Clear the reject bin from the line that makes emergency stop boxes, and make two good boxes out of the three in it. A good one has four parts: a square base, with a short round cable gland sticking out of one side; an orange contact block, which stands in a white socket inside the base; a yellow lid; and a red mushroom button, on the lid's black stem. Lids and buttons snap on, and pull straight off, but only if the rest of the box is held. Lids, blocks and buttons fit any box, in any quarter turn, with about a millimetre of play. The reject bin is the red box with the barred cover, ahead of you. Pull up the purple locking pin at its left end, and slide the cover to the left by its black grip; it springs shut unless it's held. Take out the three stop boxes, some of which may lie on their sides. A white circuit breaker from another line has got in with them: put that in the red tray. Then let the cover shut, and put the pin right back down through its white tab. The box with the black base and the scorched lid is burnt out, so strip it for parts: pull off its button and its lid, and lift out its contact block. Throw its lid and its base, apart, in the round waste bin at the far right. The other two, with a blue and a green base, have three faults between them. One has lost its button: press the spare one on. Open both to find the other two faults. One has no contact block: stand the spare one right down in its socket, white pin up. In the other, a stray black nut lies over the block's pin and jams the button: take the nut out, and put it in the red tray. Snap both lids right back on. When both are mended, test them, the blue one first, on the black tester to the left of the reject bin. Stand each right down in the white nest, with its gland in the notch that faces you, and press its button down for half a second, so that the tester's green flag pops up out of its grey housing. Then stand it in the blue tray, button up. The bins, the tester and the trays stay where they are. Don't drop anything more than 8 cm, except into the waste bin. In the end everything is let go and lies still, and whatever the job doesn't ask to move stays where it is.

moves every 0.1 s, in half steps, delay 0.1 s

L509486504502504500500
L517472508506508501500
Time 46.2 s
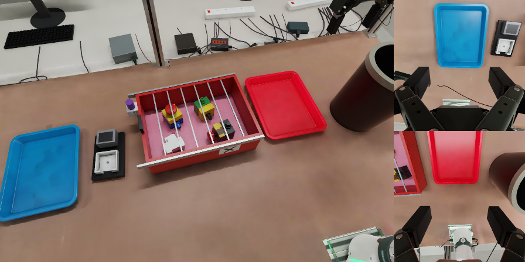C560 R599595378505600494598496519083e629532269 L352586325500600496597501526083e375532212

L540486522514522501500
L560502533520534503500
L557512526518530502500
L566532518520532501500
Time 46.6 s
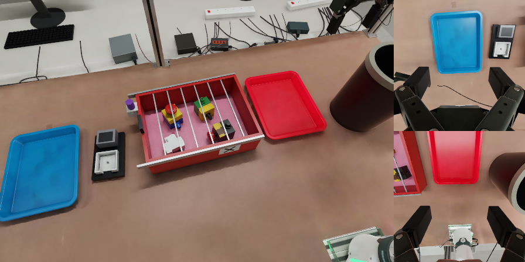C560 R599595378505600494598496519083e629532269 L357585330499600502599501516083e376532212

L566542516522534501500
L558540508521532499500
L563544505521532499500
L566546508521534497500
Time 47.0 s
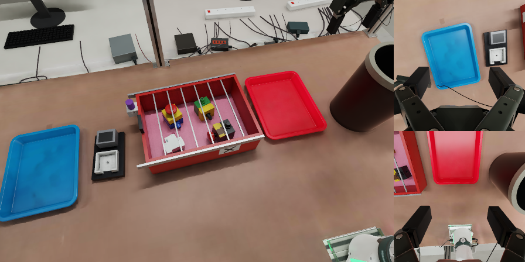C560 R599595378505600494598496519083e629532269 L366591336499599513600501500083e378531208

L560540507519532497500
L564544508519532497500
L567546510522534495500
L562542509522532495500
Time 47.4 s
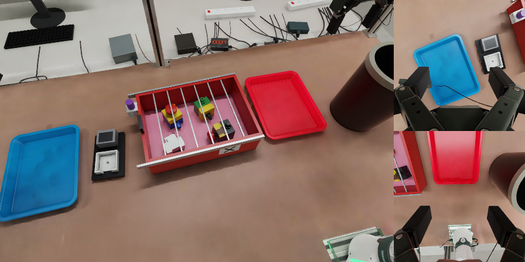C560 R599595378505600494598496519083e629532269 L375598340503598522599500484083e379530205

L564546509522532493500
L565548512522534493500
L560540508520530493500
L563544511520532493500
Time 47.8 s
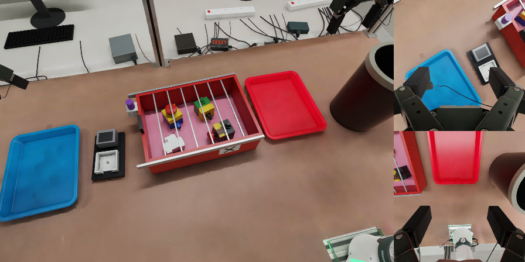C560 R599595378505600494598496519083e629532269 L384606345511595531595499468083e380530204

L567544514521534491500
L560542515518532492500
L561548521519532490473
L565552528519532488473
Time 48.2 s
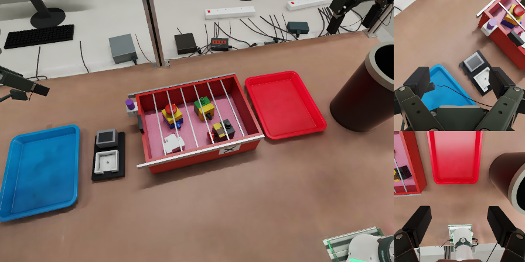C560 R599595378505600494598496519083e629532269 L393613348521591537588499453083e381530204

L561550529519530490474
L562554532517530490489
L566554533517532488500
L562548532517530488500
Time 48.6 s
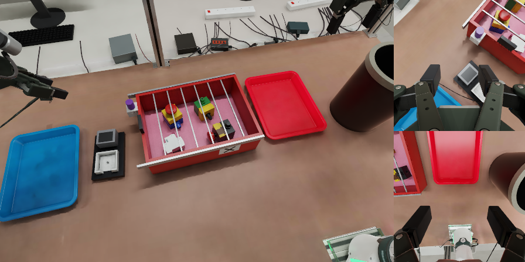C560 R599595378505600494598496519083e629532269 L403621352533586540579498439056e381531209

L562550534517532488500
L565552539518532486500
L562544540516530485500
L565544547516530485500
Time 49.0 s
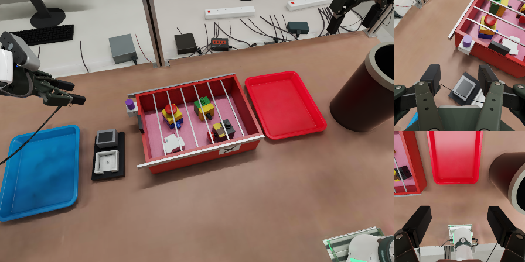C560 R599595378505600494598496519083e629532269 L412630354545580540568498426056e381534217

L568546552516532483500
L564540549514530483500
L564544549513532481500
L566544549512534478500
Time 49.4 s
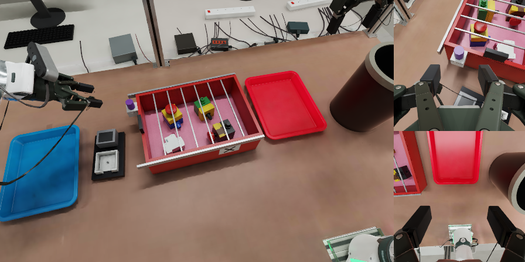C560 R599595378505600494598496519083e629532269 L421638359556574537555500417056e380538226

L560538548512532478500
L560538550510530478500
L556534547510528478500
L551528543509526480500
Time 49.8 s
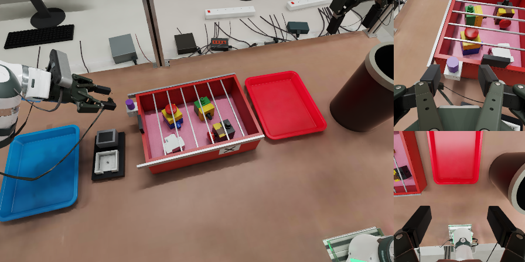C560 R599595378505600494598496519083e629532269 L430647363567568530541499409056e378545237

L546520540509522482500
L535510533508516483500
L528506528506512485500
L521502522505508487500
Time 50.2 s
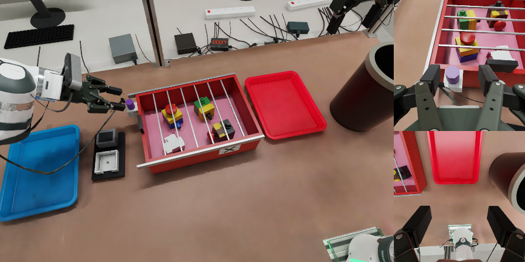C560 R599595378505600494598496519083e629532269 L435653367574563524531499405056e377552245

L518500517505508489500
L517500516504506491500
L517502514504506491500
L515502514504506491500
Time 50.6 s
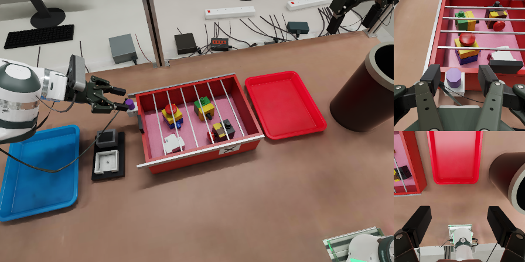C560 R599595378505600494598496519083e629532269 L437655368576561522529499404056e376555248

L515502514502506490500
L511498513502506490500
L509492513504504491500
L508490510504502493500
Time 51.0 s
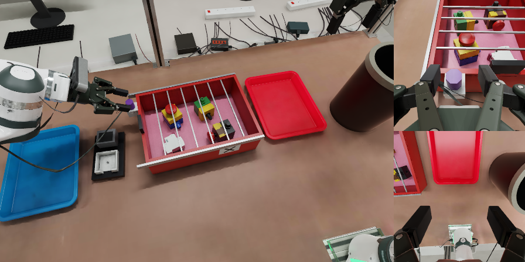C560 R599595378505600494598496519083e629532269 L438657369577560521527499404056e376557250

L506488508504502493500
L506486508504502493500
L506486508504502493500
L504488507501502494500
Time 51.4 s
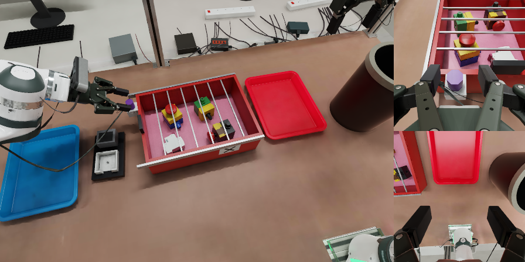C560 R599595378505600494598496519083e629532269 L439657369578559521526499403056e376558251

L503494505
L503498503
hold
hold
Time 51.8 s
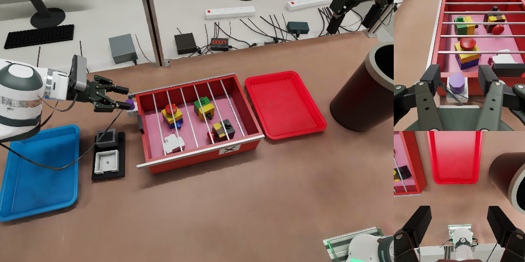C560 R599595378505600494598496519083e629532269 L439656370579557521525499403056e375558251

hold
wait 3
L498508501
L497518505
L496530507
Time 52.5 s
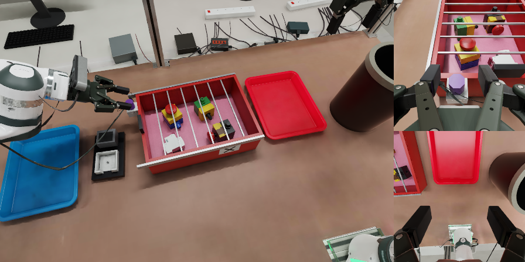C560 R599595378505600494598496519083e629532269 L439656370580557520525499403056e375559252

L496538509
L496532509
L496530509
L496526507
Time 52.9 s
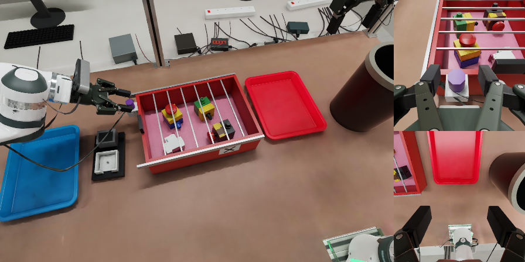C560 R599595378505600494598496519083e629532269 L439660370580557519525499403056e374561253

L496524507
L496522507
L496522507
L496522507
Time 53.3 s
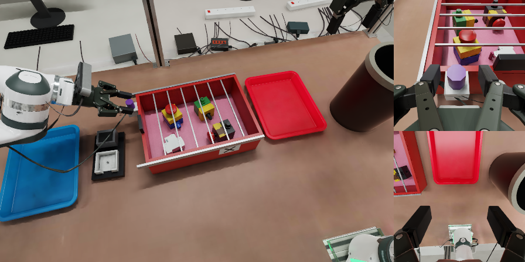C560 R599595378505600494598496519083e629532269 L439663370580557519524498403056e374563255

L496522507
L496518507
L496512507
L496508509
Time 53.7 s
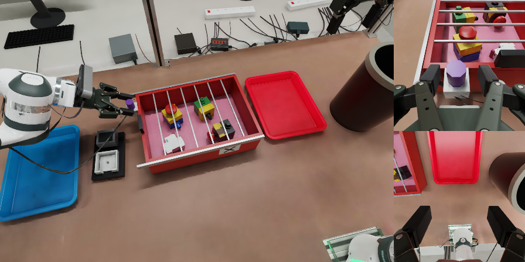C560 R599595378505600494598496519083e629532269 L439665370580557519524498403056e374564255

L498504508
L496504507
L496506507
L499506506
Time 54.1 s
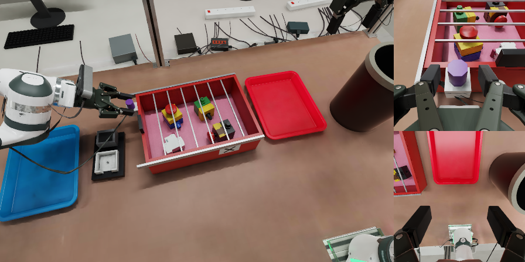C560 R599595378505600494598496519083e629532269 L439666370580557519525499403056e374564255

L501504502
hold
hold
hold
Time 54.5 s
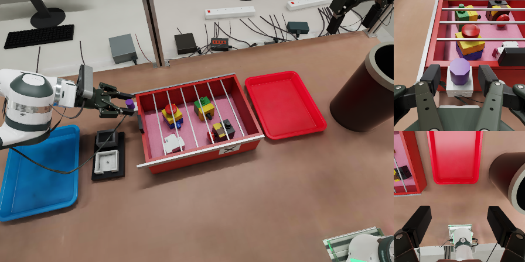C560 R599595378505600494598496519083e629532269 L439666371579557520525499403056e374564256

hold
hold
L500500500500500500460
L500500500500500500460
L500500500500500500460
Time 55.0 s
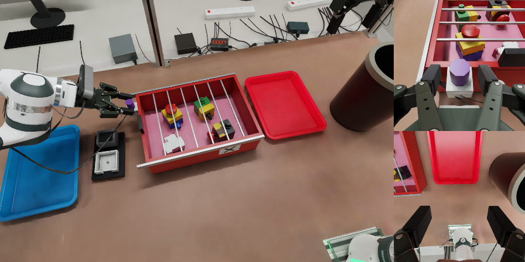C560 R599595378505600494598496519083e629532269 L439666371579557520525499403047e374564256

L498502500500500500460
L498502500500500500474
L498502500500500500474
L498502500500500500474
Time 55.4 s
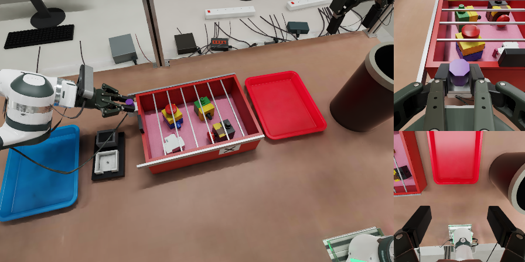C560 R599595378505600494598496519083e629532269 L439666371580557521525499403027e374564255

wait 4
L498492500
L498484500
L498472500
L498460500
L499446498
L499434498
L499424498
L498420500
L499424498
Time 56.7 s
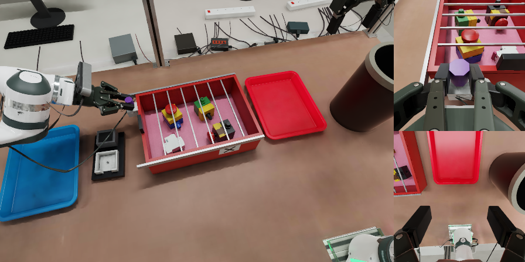C560 R599595378505600494598496519083e629532269 L439662371580556520525500403027e374562254

L497430497
L495428495
L494424490497498505490
L490434467492488515490
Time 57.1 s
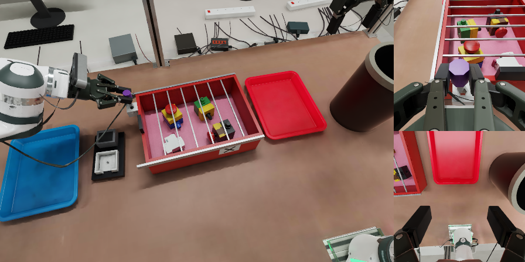C560 R599595378505600494598496519083e629532269 L439654373580556522526501403027e375559252

L487446443488480524490
L483474420483472535490
L479494400480468540490
L473508390477466542490
